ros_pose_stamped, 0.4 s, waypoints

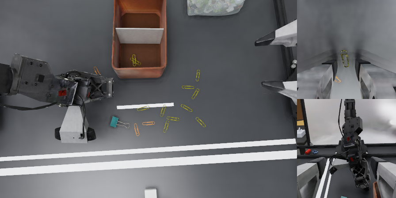R -2 -179 329, 0 100 7, 100 0 -1, 57. L 64 145 13, 30 -1 -95, 8 100 1, 22. Camera -130 6 714, 21 -2 -98, -6 -100 1
right_pose: {position: {x: -0.0018, y: -0.1789, z: 0.3287}, orientation: {x: -0.486, y: -0.479, z: -0.514, w: 0.519}}
right_gripper: {position: 0.0574}
left_pose: {position: {x: 0.0644, y: 0.1452, z: 0.0129}, orientation: {x: 0.040, y: 0.987, z: -0.001, w: 0.154}}
left_gripper: {position: 0.0218}

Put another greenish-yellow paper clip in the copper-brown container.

right_pose: {position: {x: -0.0016, y: -0.1789, z: 0.3287}, orientation: {x: -0.485, y: -0.479, z: -0.515, w: 0.520}}
left_pose: {position: {x: 0.0648, y: 0.1455, z: 0.0103}, orientation: {x: 0.039, y: 0.987, z: -0.003, w: 0.154}}
left_gripper: {position: 0.0164}
